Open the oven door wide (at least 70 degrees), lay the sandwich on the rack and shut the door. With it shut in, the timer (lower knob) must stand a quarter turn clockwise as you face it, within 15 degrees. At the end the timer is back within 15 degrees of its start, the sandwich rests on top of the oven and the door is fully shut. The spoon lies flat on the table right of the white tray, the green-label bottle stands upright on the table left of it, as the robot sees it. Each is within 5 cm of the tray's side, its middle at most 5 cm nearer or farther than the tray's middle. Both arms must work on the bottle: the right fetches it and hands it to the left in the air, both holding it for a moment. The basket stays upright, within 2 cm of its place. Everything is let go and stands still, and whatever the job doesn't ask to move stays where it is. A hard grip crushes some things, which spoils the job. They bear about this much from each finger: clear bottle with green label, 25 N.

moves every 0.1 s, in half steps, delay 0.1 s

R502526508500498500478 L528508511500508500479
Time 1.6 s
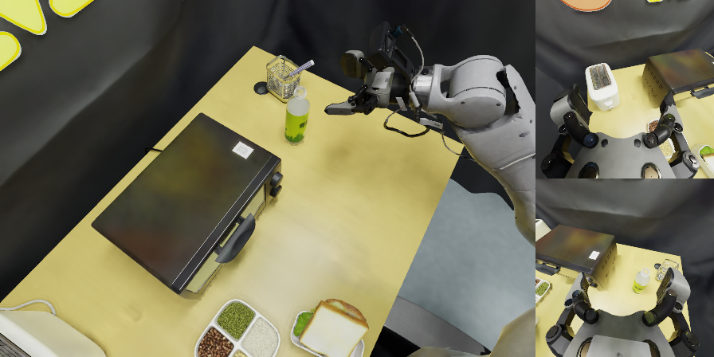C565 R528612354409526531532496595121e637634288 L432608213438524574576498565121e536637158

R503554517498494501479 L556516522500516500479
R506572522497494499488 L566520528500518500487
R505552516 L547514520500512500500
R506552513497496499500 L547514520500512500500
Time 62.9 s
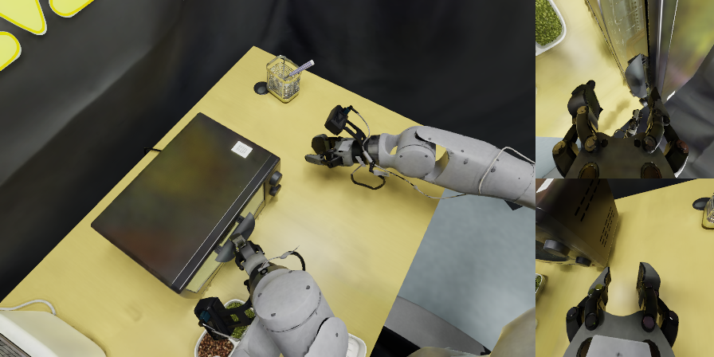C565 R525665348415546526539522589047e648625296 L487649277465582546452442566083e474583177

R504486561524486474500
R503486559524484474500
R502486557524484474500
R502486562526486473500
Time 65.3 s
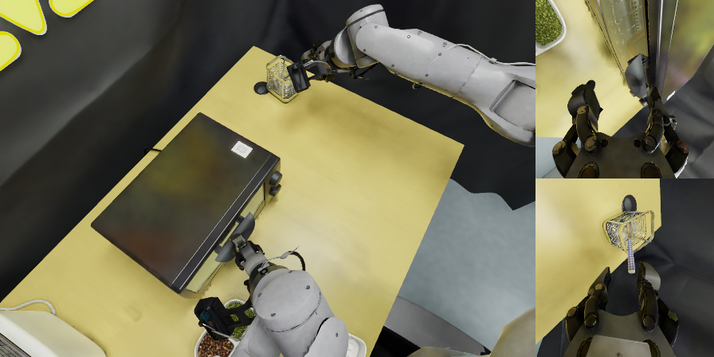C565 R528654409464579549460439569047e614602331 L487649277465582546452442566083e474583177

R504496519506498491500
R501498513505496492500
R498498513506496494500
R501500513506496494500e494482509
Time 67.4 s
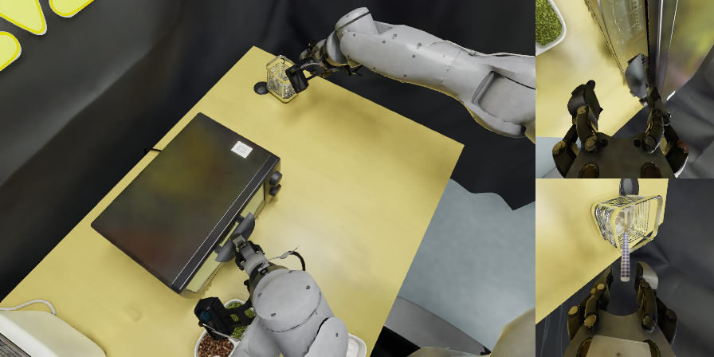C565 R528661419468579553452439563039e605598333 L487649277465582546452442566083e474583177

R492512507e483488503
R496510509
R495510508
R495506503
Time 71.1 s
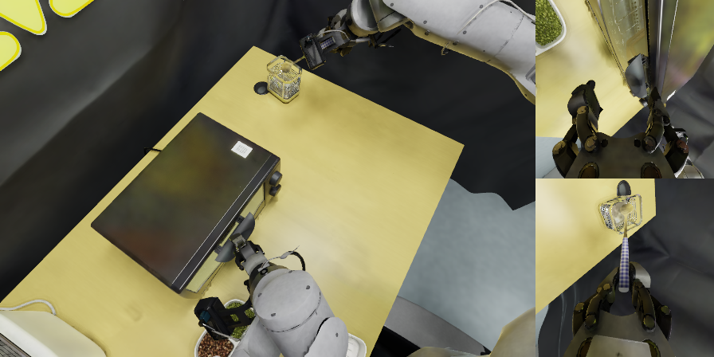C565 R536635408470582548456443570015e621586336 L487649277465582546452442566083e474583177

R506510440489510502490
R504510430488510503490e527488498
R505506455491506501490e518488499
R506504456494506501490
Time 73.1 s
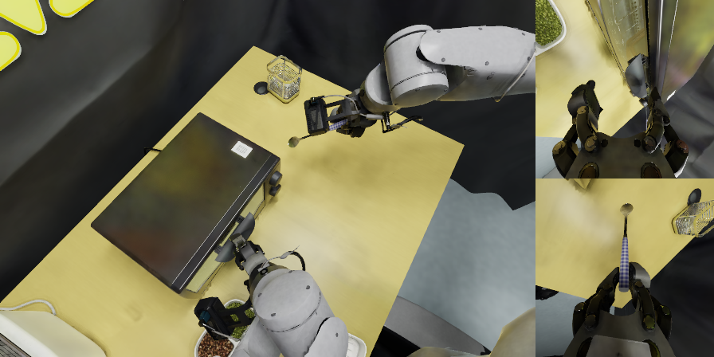C565 R540643348476594524488473595015e633584334 L487649277465582546452442566083e474583177

R505508439489510502490
R505510427488510503490
R503508451491504501490e501490502
R503508451491506501490e499490503
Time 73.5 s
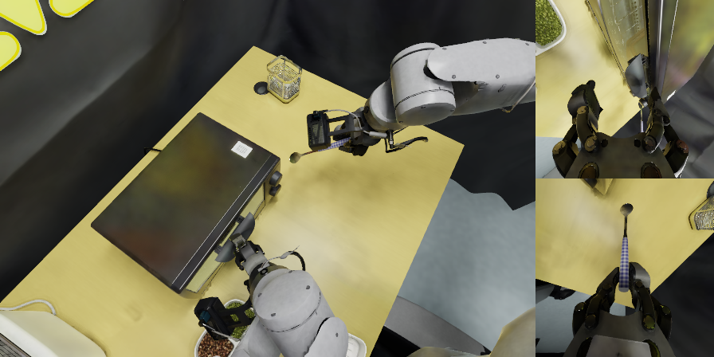C565 R541645336476595518495480598015e634584333 L487649277465582546452442566083e474583177

R503506442490512503490
R502508426488508503490
R502508450492504502490
R502508450492506502490
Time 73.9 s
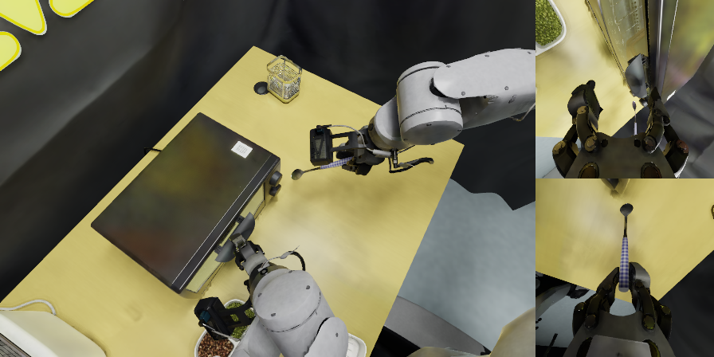C565 R541646325476596513502487599015e634583334 L487649277465582546452442566083e474583177

R504510437489510502490
R503512424487508501490
R501510448489504502490
R501510448489506502490
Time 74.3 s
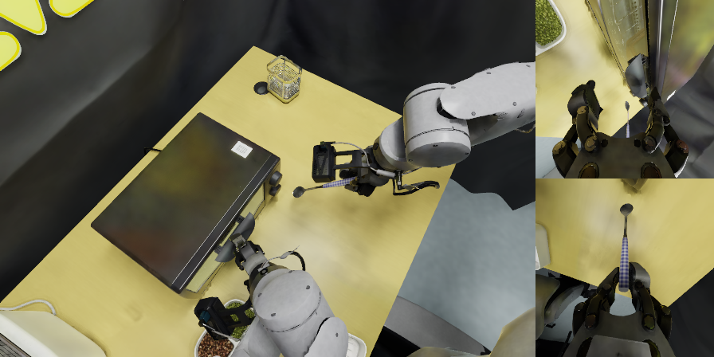C565 R542648313475596508509494599015e632585334 L487649277465582546452442566083e474583177

R504512437488512503490
R503514424483510503490
R503510447489506502490
R501510448489508502490e488504503
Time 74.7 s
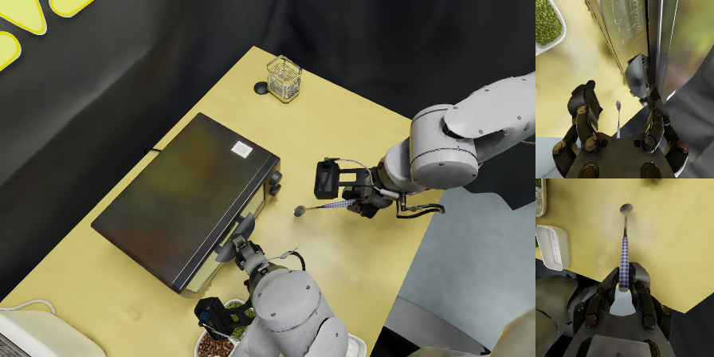C565 R543650302474596501517503598015e631587334 L487649277465582546452442566083e474583177

R500512434486512504490e487510501
R500512427483512503490
R501510448488506503490
R499510449488508503490
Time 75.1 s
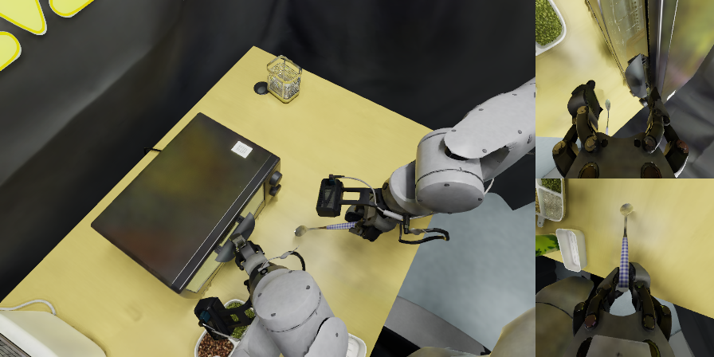C565 R543652290472596494525513596015e629590333 L487649277465582546452442566083e474583177

R499512437483514503490
R500514423481514504490
R502508450489508502490
R502514450488508500490
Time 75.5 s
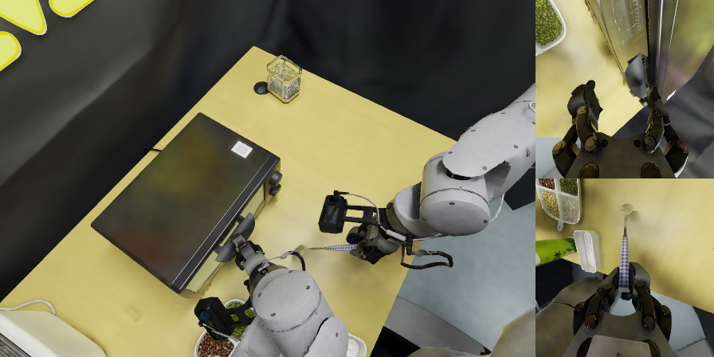C565 R543654278468594487533523591015e628597331 L487649277465582546452442566083e474583177

R495522438484514500490e522658393
R501520448486510497490e514630407
R502510464489510497490e510576440
R501504483493504500490
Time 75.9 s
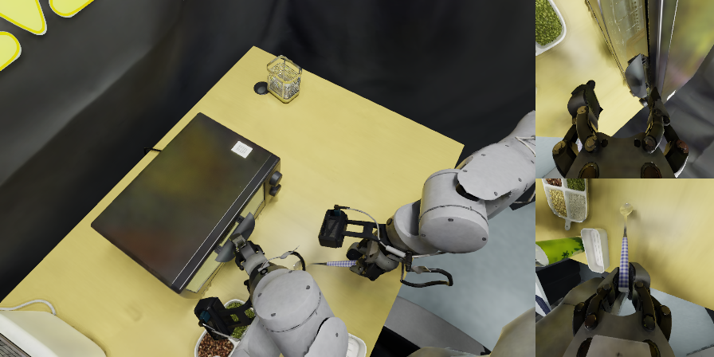C565 R542657271468593483537529588015e630614320 L487649277465582546452442566083e474583177

hold
hold
hold
hold
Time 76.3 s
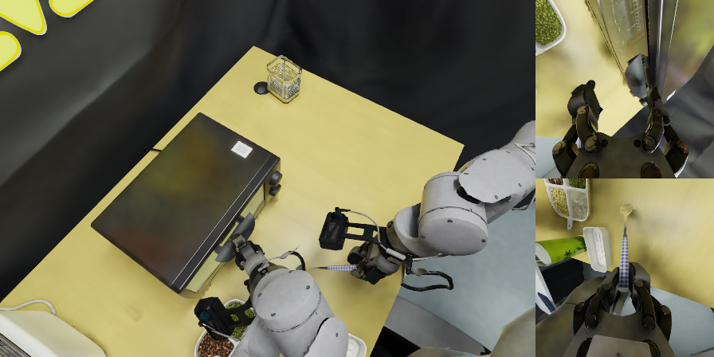C565 R543657269467593482538530587015e631618317 L487649277465582546452442566083e474583177

R498522485498504501490
R499546468497506502490
R504554449495504499490
R502550441493504500490
R514548442493502500490
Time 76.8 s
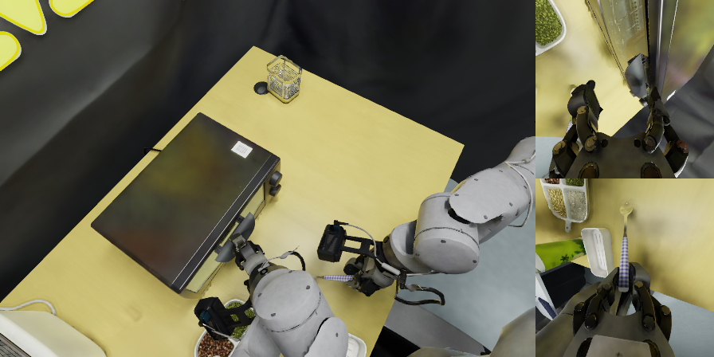C565 R541665264464592482540532586015e633622311 L487649277465582546452442566083e474583177

R532554453
R535560458e545518443
R530558461e542520435
R522538470
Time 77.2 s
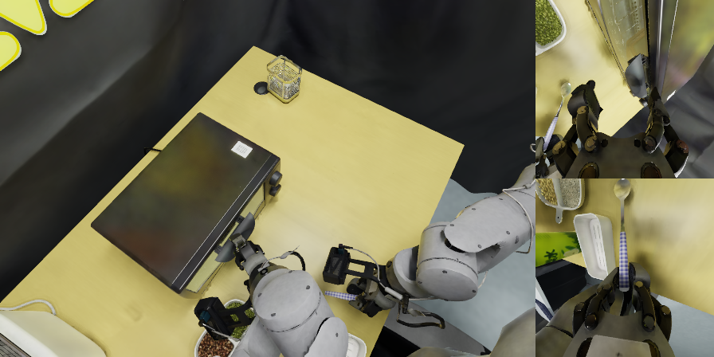C565 R545675255464591481540534585015e638626302 L487649277465582546452442566083e474583177

R515532479
R509532483
R510532482e522512447
R509522488e521512445
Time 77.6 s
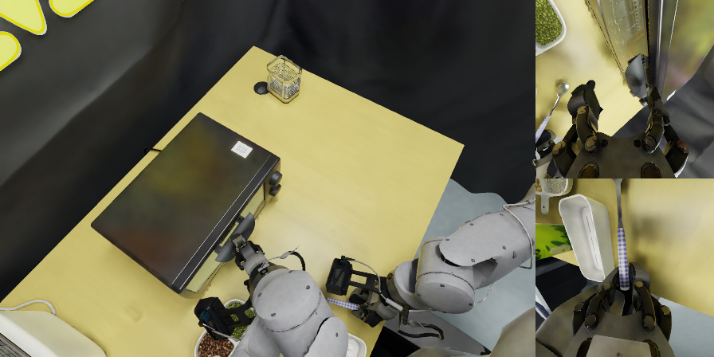C565 R547682251464591481540534585015e642628295 L487649277465582546452442566083e474583177

R508518486
R505518490
R505518492
R505518492e514506461
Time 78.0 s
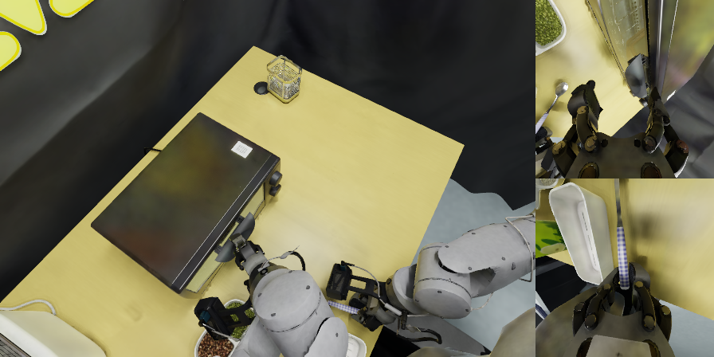C565 R548685250464591480541534585015e645630288 L487649277465582546452442566083e474583177

R506518491e514506454
R505516490
R505514492
R503508498
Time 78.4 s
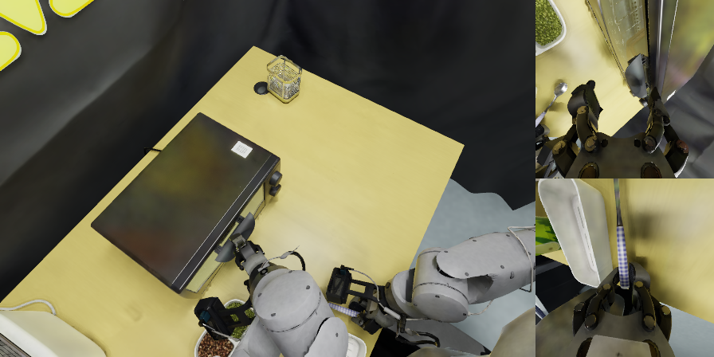C565 R548688248464591480541534585015e647631283 L487649277465582546452442566083e474583177

R503504498e503500486
R503502498e504500488
hold
hold
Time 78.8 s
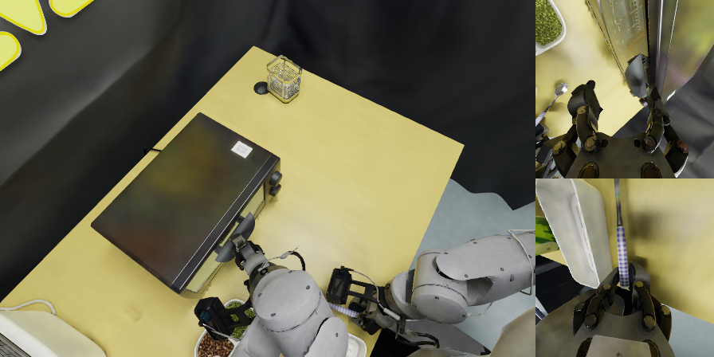C565 R548688248464591480541534585015e647631281 L487649277465582546452442566083e474583177

hold
R502502499502500499514
R500502500502500499514
R499500498500500500511
hold
